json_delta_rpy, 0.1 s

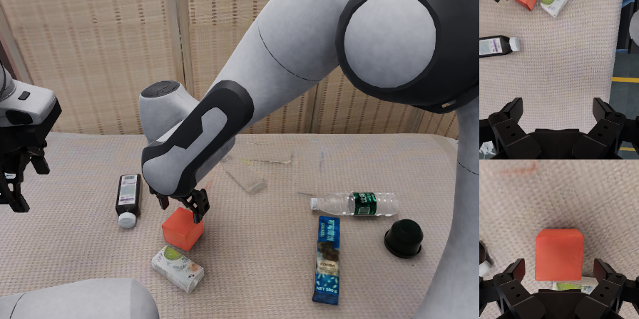R 391 158 90, 0 0 -100, -50 -87 0, 85. L 292 388 281, 0 1 -100, -100 1 0, 85. Camera -156 42 725, 75 -3 -66, -4 -100 0

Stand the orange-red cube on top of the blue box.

{"right": {"position": {"x": -0.2, "y": 1.1, "z": -13.7}, "rotation": {"roll": -0.1, "pitch": 0.1, "yaw": 0.0}}, "left": {"position": {"x": -0.1, "y": 0.2, "z": -0.6}}}
